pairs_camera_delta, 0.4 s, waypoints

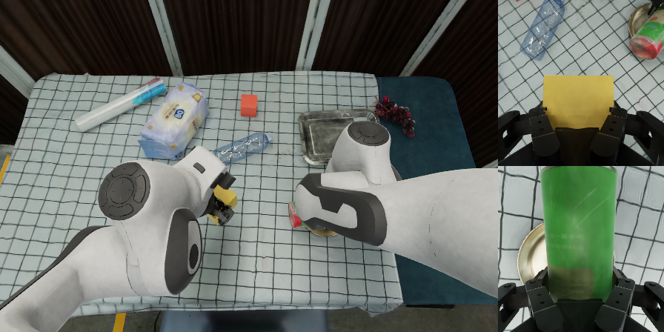R 208 118 802, 1 54 84, 13 83 -54, 64. L -75 74 677, 22 14 97, 75 61 -26, 57. Camera 836, 0 -40 -92

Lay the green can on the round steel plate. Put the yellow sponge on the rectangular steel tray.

R: position x=-1 y=-4 z=+12 rotation rx=+0.1 ry=+0.4 rz=-0.4 grip=-40 | L: rotation rx=-0.1 ry=+0.0 rz=-0.1 grip=-40
